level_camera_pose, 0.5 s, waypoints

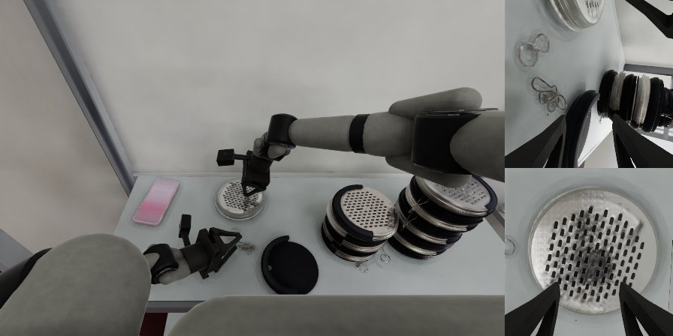R -1 543 466, -30 95 2, 3 -1 100, 50. L -31 557 300, 76 36 54, 30 -93 20, 39. Base. Camera 618, 2 71 71, 100 -2 0
R500636367470595502503499600050 L492639325576536554530407520039 B500500500

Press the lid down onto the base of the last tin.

R499641368485599500495499600050 L501642311583542537538409518040
